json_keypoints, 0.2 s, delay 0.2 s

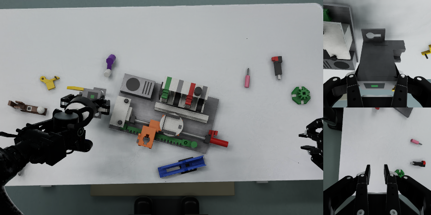R 310 -363 183, 22 26 -94, 95 15 26, 31. L 460 229 95, 49 -9 -87, 18 98 -1, 55. Camera 186 27 1243, 21 0 -98, -1 -100 0
{"right": {"points": [284.4, -393.8, 296.6, 286.1, -366.8, 176.9, 334.6, -359.2, 190.1]}, "left": {"points": [401.9, 240.6, 199.6, 466.9, 266.4, 95.1, 453.5, 192.5, 95.5]}}

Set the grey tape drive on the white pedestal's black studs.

{"right": {"points": [284.3, -393.7, 296.5, 285.7, -366.7, 176.8, 334.7, -359.0, 190.1]}, "left": {"points": [397.9, 244.9, 201.5, 460.1, 248.5, 97.4, 452.5, 214.2, 97.6]}}
